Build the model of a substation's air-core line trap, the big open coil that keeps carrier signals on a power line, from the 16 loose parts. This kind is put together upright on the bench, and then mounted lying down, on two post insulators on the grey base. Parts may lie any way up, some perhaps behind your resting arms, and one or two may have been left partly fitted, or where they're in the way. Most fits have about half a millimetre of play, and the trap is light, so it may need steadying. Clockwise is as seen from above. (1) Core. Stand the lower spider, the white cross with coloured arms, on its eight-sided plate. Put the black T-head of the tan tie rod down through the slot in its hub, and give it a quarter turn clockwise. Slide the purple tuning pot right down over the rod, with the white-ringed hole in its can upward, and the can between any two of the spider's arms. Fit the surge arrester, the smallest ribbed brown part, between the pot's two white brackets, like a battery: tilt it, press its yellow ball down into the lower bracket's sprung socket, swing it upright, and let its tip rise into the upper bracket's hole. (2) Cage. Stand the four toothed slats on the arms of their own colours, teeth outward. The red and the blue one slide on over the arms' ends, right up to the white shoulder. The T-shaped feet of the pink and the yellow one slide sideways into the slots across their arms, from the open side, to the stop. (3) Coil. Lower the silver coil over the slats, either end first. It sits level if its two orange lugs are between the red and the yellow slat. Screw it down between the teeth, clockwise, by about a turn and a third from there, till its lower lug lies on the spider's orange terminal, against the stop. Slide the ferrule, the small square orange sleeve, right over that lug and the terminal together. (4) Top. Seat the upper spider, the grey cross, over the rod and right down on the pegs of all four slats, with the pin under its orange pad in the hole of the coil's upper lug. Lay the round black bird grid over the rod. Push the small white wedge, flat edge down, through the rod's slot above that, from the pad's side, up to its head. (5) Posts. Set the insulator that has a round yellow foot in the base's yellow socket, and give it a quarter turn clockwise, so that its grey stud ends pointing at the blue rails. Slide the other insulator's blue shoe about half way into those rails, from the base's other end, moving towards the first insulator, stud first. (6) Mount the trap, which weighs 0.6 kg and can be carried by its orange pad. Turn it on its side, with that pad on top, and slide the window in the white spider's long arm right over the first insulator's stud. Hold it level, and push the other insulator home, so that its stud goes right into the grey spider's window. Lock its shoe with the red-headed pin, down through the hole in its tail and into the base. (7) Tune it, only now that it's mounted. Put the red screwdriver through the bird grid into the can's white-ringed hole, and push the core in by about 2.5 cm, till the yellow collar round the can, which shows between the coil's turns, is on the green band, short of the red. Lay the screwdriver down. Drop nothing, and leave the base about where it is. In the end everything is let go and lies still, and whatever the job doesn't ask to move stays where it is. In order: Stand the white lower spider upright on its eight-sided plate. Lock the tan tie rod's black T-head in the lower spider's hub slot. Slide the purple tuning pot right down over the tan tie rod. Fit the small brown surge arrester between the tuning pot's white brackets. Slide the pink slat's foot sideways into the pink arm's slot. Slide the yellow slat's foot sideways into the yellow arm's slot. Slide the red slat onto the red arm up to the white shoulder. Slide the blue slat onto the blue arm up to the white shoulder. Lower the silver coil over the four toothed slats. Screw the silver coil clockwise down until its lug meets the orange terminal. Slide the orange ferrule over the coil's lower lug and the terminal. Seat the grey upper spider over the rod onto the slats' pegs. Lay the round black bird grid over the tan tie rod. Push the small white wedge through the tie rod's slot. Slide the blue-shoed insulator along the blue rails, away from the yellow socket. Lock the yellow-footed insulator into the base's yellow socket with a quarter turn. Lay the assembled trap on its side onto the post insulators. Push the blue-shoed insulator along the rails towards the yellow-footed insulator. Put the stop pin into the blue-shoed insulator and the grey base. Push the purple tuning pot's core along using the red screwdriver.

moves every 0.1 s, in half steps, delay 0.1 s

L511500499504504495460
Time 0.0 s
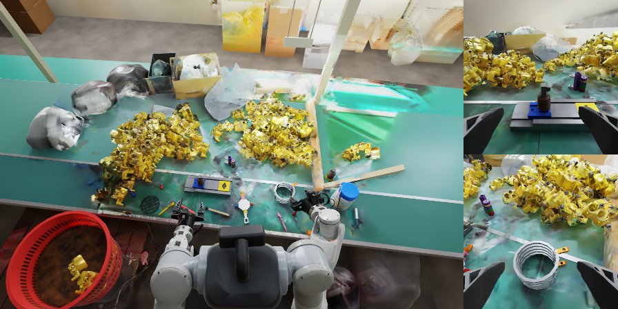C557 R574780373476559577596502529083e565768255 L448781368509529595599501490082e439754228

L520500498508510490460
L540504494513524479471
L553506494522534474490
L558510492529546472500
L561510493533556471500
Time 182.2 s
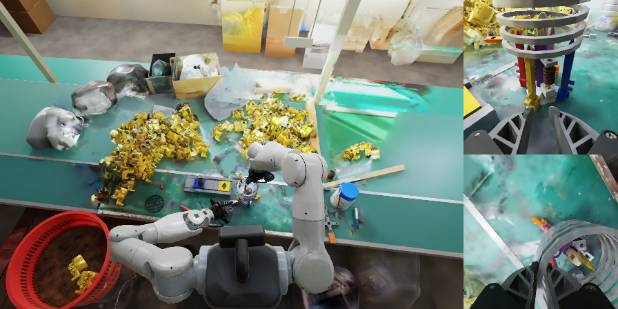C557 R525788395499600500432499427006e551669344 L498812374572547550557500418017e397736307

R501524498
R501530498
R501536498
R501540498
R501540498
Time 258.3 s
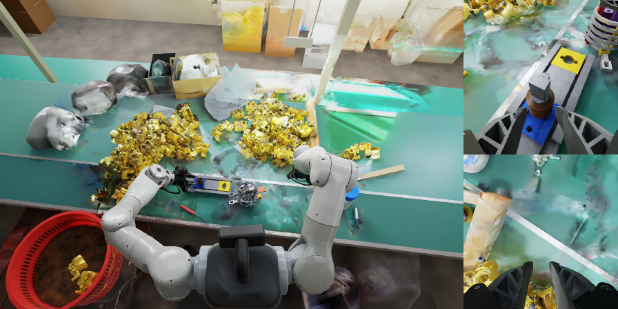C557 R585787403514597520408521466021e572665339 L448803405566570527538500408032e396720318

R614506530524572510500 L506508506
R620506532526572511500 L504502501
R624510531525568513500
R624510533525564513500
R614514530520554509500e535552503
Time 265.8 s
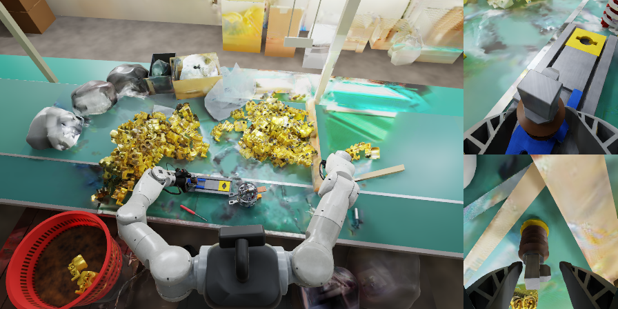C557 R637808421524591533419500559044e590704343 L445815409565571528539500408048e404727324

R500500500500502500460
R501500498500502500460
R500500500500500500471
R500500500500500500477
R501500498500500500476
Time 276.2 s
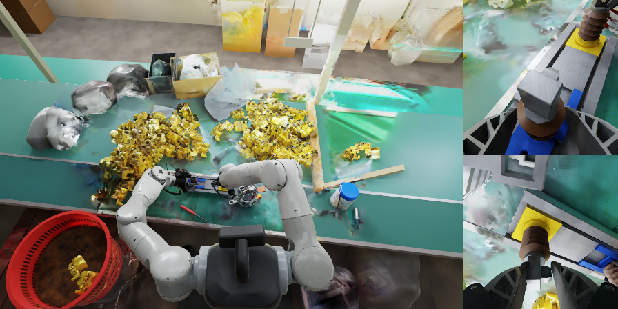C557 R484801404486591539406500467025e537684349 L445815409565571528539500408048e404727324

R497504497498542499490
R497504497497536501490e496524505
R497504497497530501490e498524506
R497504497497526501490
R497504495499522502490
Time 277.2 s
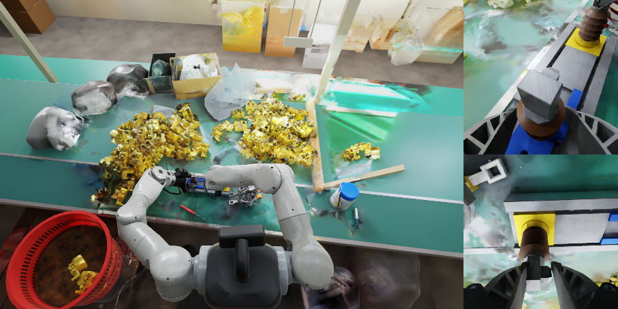C557 R484801405506591541401500516025e533692349 L445815409565571528539500408048e404727324

R499502496e509510505
R497504495
R497502495
R499502496
R497502495
R497502495
R499502497
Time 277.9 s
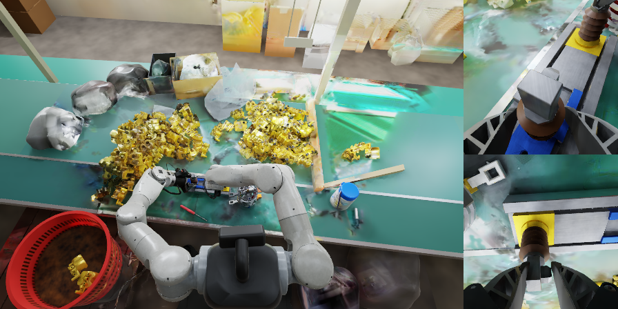C557 R484801405507591541402499518025e533693350 L445815410565571528539500408048e404727324

R499502497
R499502497
R499502497
R499502497
R499502497
R499502497500500500514
R499502497500500500511
R499502497500500500509
R497496503
R497496503
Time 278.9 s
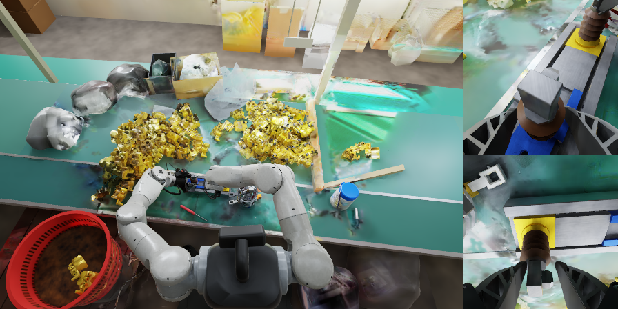C557 R484802404507591540402499518035e533693350 L445815410565571528539500408048e404727324

R499496504
R499496502
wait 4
R499490497 L494492498
R498478493 L487482494
R505456485500500506500 L475474494503496497500
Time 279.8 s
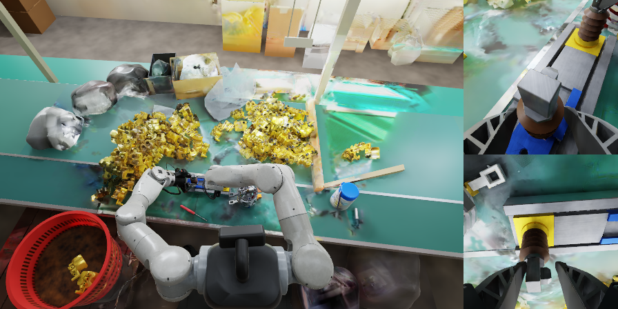C557 R483800404507591540402499518035e536691350 L445814409565571528539500408048e403727323

R510440478500498513500 L468470494507492492500
R546432477502496532500 L455484502515482480500
R577434473502494549500 L447504507519472468500
R611452470503494560500 L441524505517472470500
R617472466502492568500 L444524509516474472500
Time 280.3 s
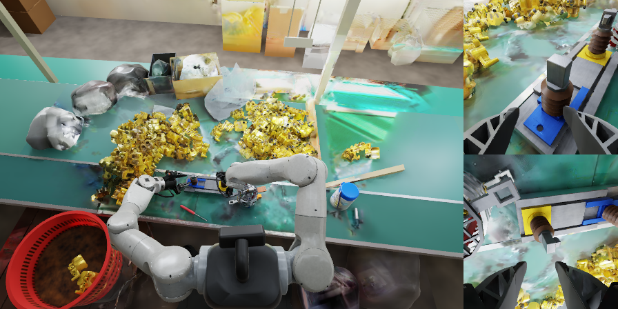C557 R494785400478588543406470514035e562679347 L434810410570554546553503415048e399729316

R627492462500492570500 L464526507512482477500
R623502466499492571500 L473532504508488484500
R618514470499494567500 L492524504503494492500
R615524478498496563500 L501520498
R603534482498496556500 L506506500
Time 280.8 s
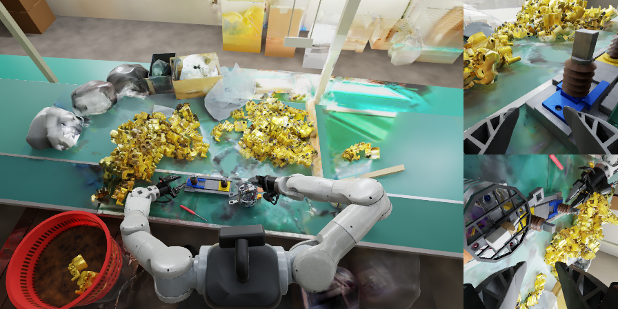C557 R522781392425553539443418504035e606690328 L428815411572539558563500422048e405739316

R598544485500496551500 L507504498
R588560483500496544500 L503502499
R581570485500494542500
R564576486499494535500
R555580487499496529500 L501504498
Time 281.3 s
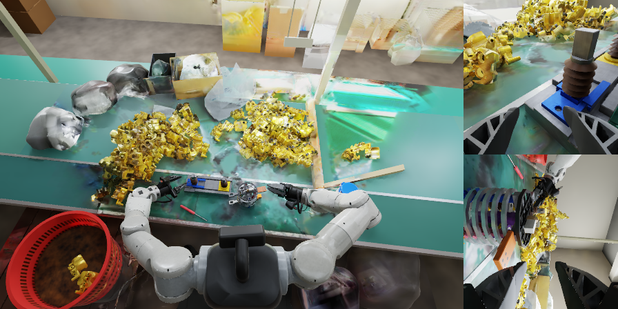C557 R543790388407512534487401500035e606712328 L429815411572539558563500422048e405739316

R525560494498498518500 L501502498
R503550499497498508500
R489520507e489540490
R485510506e504518487
R496498507
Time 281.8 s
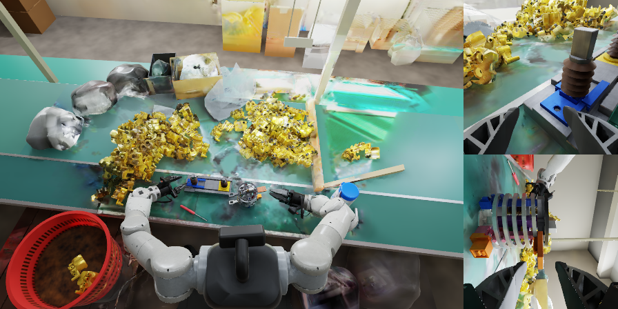C557 R546801388405500532500400500035e597732330 L429816411572539558563500422048e405740316

hold
hold
hold
hold
R489500501500500500487 L500500500500500500460
R479500506499500502487 L500500500500500500460
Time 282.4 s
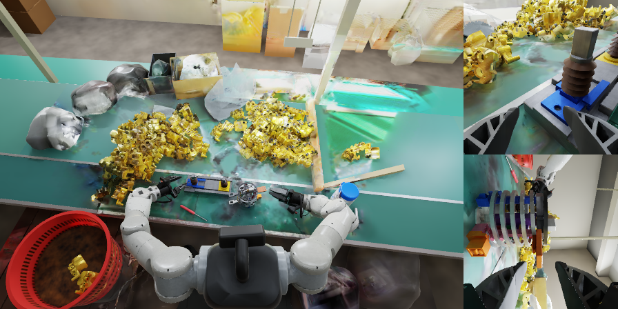C557 R545801388405500532500400500033e597733329 L429816411572539558563500422041e405740316

R469498511499500502493 L500500500500500500466
R467500510 L500500500500500500485
R472498509e502506494 L500500500
R476496509e503508492
R485496508
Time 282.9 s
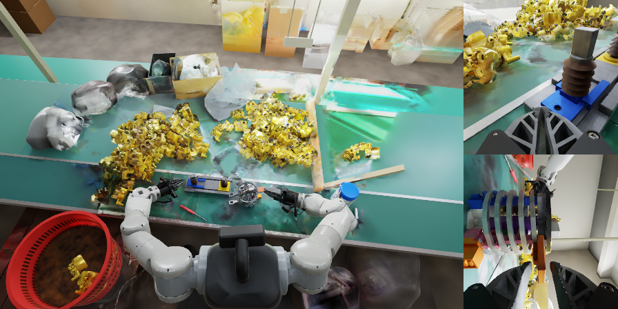C557 R538801390405500532500400501023e596733330 L429816411572539558563500422000e405740316

R488498504 L500500500
R493500502 L500500500
R496500501
hold
hold
R497500501500500500477
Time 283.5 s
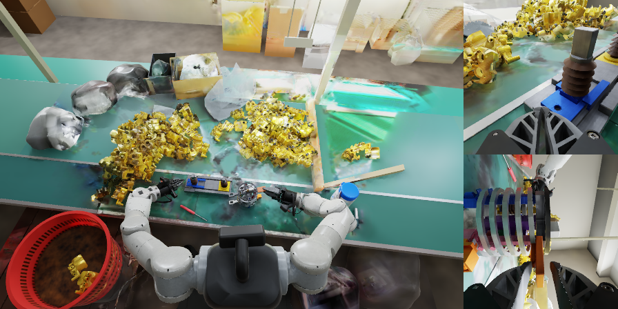C557 R537801391405500532501400501023e596734329 L429816411572539558563500422000e405740316

R497500501500500500477
R500500500500500500490
R500500500500500500494
R500500500500500500494
R500500500500500500494
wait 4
R496494499501500496493
R494488498501500492494
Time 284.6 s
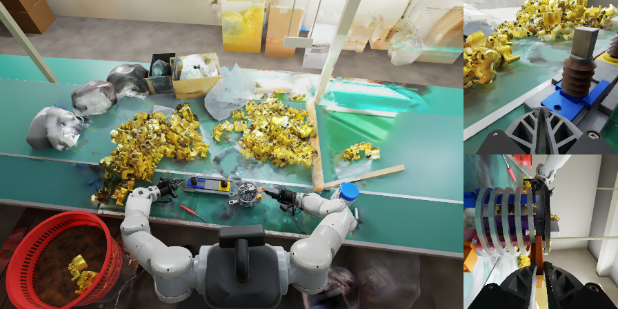C557 R536801391405500532500400501008e597732329 L429816411572539558563500422000e405740316

R488478498502498488494
R482470496503498484494
R475464494504498480493
R473460493505500479493
R465456492506498477493
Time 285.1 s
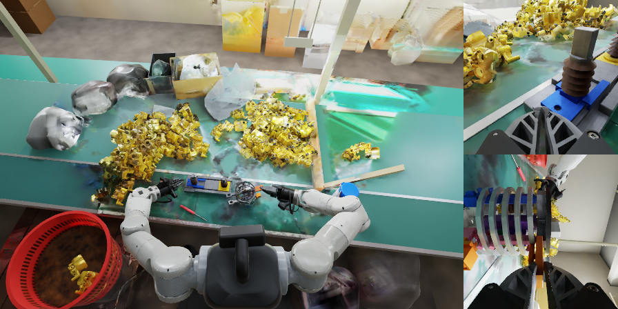C557 R532795390406514533485401499008e605721327 L429816411572539558563500422000e405740316

R461452491506498475493
R453450488508498471493
R448448487508498469493
R439450486507498467493
R434452484508498465493
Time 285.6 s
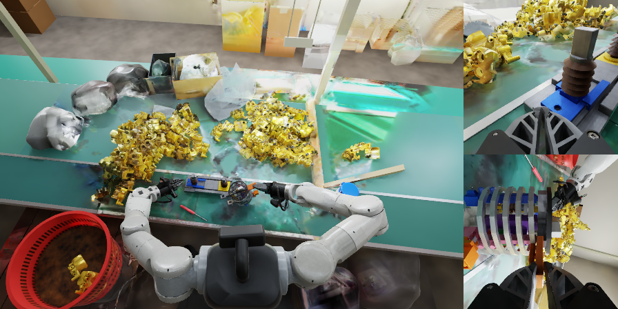C557 R522785389414538534458409493008e612707322 L429816411572539558563500422000e405740316

R428456482508498463493
R424460481508496463493
R428450482506500464493
R432440483503506467493
R428430488504508470493
